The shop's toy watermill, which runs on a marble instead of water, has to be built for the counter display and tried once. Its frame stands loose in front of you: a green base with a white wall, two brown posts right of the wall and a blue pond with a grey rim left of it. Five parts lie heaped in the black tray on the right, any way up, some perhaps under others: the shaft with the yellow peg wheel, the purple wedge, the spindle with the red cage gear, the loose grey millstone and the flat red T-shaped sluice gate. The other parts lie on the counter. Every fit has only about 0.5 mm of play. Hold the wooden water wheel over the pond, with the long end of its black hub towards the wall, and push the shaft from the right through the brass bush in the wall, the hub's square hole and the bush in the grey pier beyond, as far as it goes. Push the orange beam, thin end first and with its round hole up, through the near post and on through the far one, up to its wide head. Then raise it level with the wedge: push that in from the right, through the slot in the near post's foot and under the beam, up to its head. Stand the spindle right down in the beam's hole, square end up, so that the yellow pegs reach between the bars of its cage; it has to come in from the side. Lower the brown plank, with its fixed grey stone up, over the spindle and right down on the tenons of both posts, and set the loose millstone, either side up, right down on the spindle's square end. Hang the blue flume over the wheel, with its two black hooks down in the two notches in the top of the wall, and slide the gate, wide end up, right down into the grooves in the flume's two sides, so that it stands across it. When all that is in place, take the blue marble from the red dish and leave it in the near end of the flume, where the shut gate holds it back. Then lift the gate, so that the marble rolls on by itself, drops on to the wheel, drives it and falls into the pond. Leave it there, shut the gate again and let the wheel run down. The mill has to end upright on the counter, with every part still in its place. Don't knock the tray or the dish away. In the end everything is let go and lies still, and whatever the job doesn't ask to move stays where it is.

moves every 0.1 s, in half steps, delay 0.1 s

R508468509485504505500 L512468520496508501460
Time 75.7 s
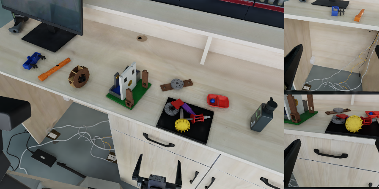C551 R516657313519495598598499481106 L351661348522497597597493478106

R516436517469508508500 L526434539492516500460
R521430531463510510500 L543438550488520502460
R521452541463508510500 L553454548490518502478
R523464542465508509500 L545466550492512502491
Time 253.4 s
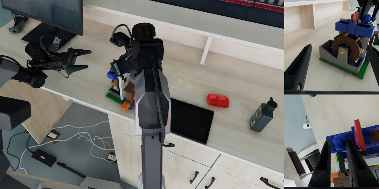C551 R475638389436566540566520572019 L451642407599483499499499400080

R495500497
R495498497
R496498499
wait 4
R500504502
R501508504
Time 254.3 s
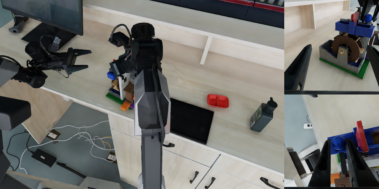C551 R474638389436565540566520572019 L451642407599483499499499400080

R502510502
R504508499
R504504499500500500514
R502500502500500500506
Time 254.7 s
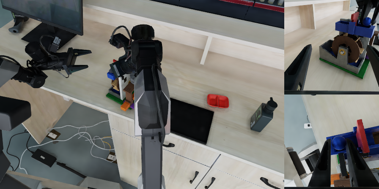C551 R474640389436566540566520573022 L451642407599483499499499400080

hold
hold
hold
hold
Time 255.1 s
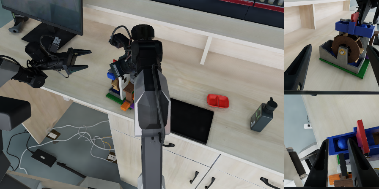C551 R474640389436565540566520573025 L451642407599483499499499400080

hold
hold
hold
hold
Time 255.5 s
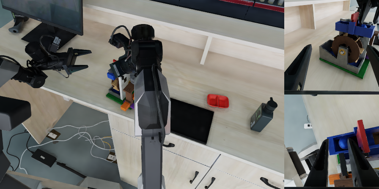C551 R474639389436565540566520573025 L451642407599483499499499400080

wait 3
R514482489502498500500
R528462478504498501500
R537466470511496504500
R537478462519492504500
R533486473521490504500
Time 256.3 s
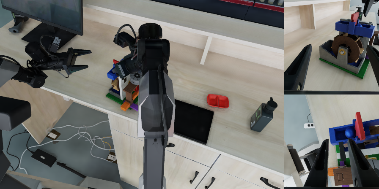C551 R480635384433562541561516577025 L451642407599483499499499400080

R528484488523490503500
R517490515519492502500
R508498529511496502500
R503500532508496500500
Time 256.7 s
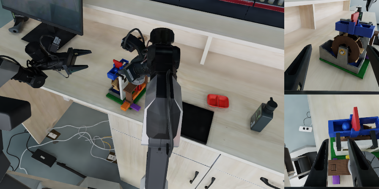C551 R483632385429555544556506582025 L451642407599483499499499400080

R502506530506496501500
R501506524504498501500
R500504522504498501500
R502500520
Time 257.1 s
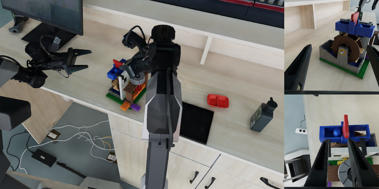C551 R483632389428553545554503584025 L451642407599483499499499400080

R502502520504498501500
R502504518
R501504514502498500500
R500504508
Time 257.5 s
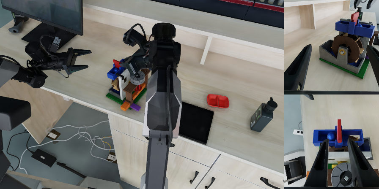C551 R484632392427551546553500585025 L451642407599483499499499400080

R501504504
R500504502
hold
hold
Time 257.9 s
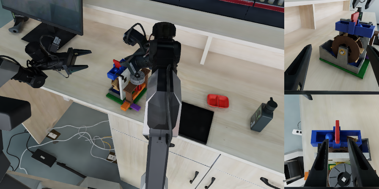C551 R484632393427551546553500585025 L451642407599483499499499400080

R489512506
R480522510496500501500
R477526509494498501500
R477520507
R481516508
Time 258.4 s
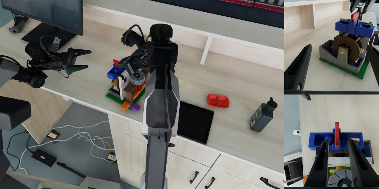C551 R481635395427551545553502585025 L451642407599483499499499400080

R483512508
R483512506
R483512506
R486510503
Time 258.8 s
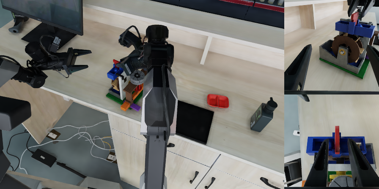C551 R479637396427551545553502585025 L451642407599483499499499400080

R490506502
R493508504
R492506502
R494504499
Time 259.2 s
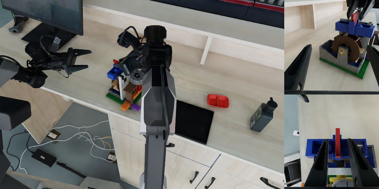C551 R478638397427551545553502585025 L451642407599483499499499400080

R495502497498500500474
R496500499498500500474
R496500499500500500488
R498502500500500498494
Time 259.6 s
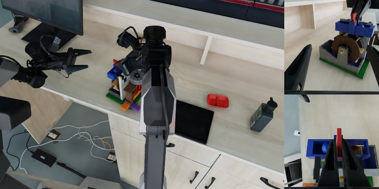C551 R478638396426551544553503585006 L451642407599483499499499400080

R498500500500500498495
R498502500500500500495
hold
hold
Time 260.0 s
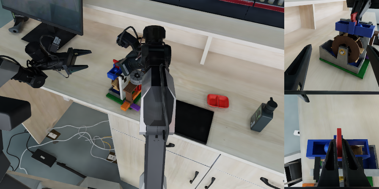C551 R478638396427552544553502585006 L451642407599483499499499400080

hold
hold
R500494500
R502488500
R502492500
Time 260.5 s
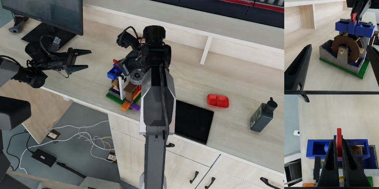C551 R478638396427552544553503585006 L451642407599483499499499400080

R502488500
R502484502
R502486502
R502486500
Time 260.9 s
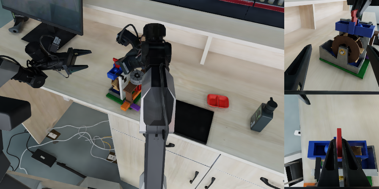C551 R478635396427552544553503585006 L451642407599483499499499400080

R502486500
R502484500
R500484500
R500490500
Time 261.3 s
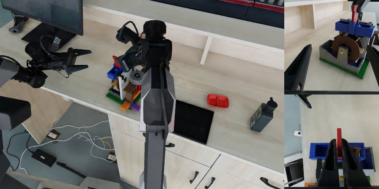C551 R478633396427552544553502585006 L451642407599483499499499400080

R500496500
hold
hold
hold
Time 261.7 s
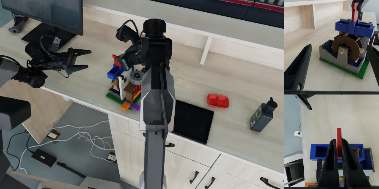C551 R478632396427551544553502585006 L451642407599483499499499400080

hold
hold
hold
hold
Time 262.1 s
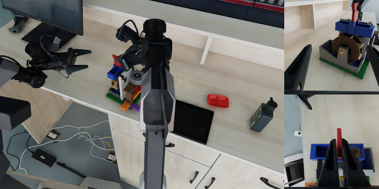C551 R478632396427552544553502585006 L451642407599483499499499400080

hold
hold
hold
hold
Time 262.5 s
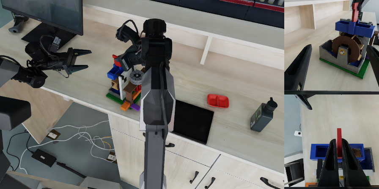C551 R478632396427552544553502585006 L451642407599483499499499400080

hold
hold
hold
hold
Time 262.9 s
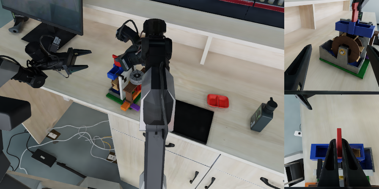C551 R478632396427552544553502585006 L451642407599483499499499400080

hold
hold
hold
hold
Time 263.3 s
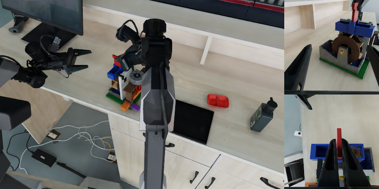C551 R478632396427552544553502585006 L451642407599483499499499400080

R502506500
R502512498
R500508498
R500508498
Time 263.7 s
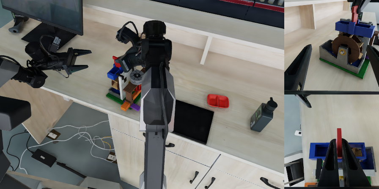C551 R478634397426552544553504585006 L451642407599483499499499400080

R500512500
R500512500
R500512500
R500514500
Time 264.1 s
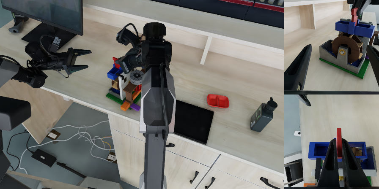C551 R478635396426551544553502585006 L451642407599483499499499400080

R500512500
R500510498
R500512498
R500512498
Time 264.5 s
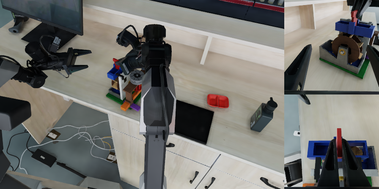C551 R478637396426551545553502585006 L451642407599483499499499400080

R500510498
R500506500
R500504500
R500504500
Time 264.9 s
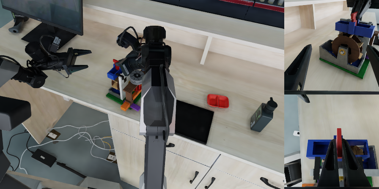C551 R478638396427551545553502585006 L451642407599483499499499400080

R500504500
R500504500
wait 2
R500502500498500498514
R500502500498500500512
R498502500500500500509
hold
R500496498
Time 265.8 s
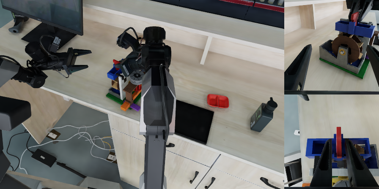C551 R478639396427552544553503585017 L451642407599483499499499400080

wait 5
R513486493
R526472487
R536460485
R540458486
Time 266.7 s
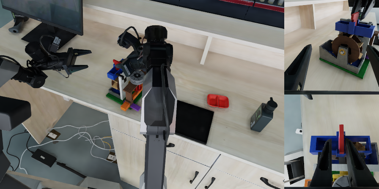C551 R480635394426552543552503585017 L451642407599483499499499400080

R527474492
R514492499
R505504503
R504504501
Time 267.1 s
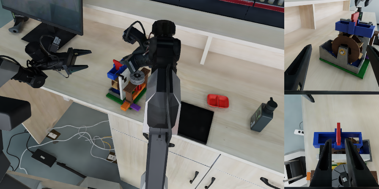C551 R483631392427552544553502585017 L451642407599483499499499400080

R504504501
hold
hold
hold
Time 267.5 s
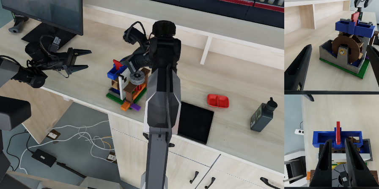C551 R484631392427552544553503585017 L451642407599483499499499400080

hold
hold
hold
hold
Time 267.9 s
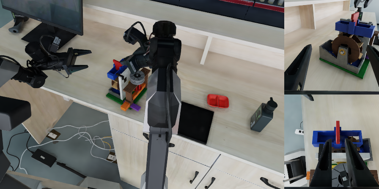C551 R484631392427552544553503585017 L451642407599483499499499400080

hold
hold
hold
hold
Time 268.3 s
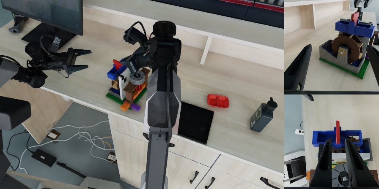C551 R484631392427552544553503585017 L451642407599483499499499400080

hold
hold
hold
hold
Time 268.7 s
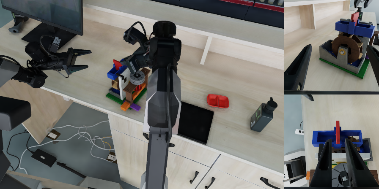C551 R484631392427552544553503585017 L451642407599483499499499400080

done
